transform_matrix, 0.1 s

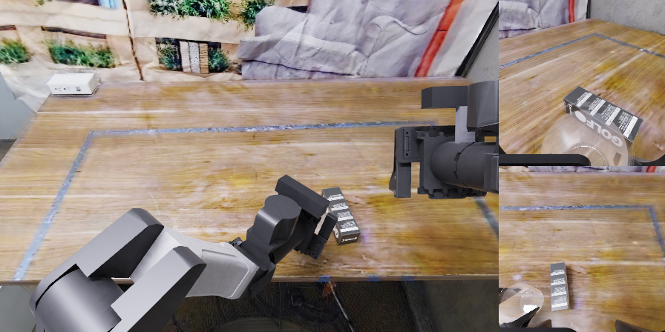R 341 -250 231, 74 1 -67, 1 -100 0, 74. L 389 -103 51, 70 -63 -33, -67 -74 -1, 67. Camera 4 21 647, 68 0 -73, -2 -100 -2
right matrix: 0.673 0.009 0.739 0.341 0.002 -1.000 0.010 -0.250 0.739 -0.005 -0.673 0.231; gripper: 0.074
left matrix: 0.240 -0.669 0.704 0.389 -0.234 -0.743 -0.627 -0.103 0.942 -0.015 -0.335 0.051; gripper: 0.067

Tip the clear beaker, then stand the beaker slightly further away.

right matrix: 0.674 0.009 0.739 0.341 0.002 -1.000 0.010 -0.250 0.739 -0.005 -0.674 0.231
left matrix: 0.264 -0.663 0.701 0.392 -0.237 -0.749 -0.619 -0.100 0.935 -0.002 -0.355 0.035; gripper: 0.026
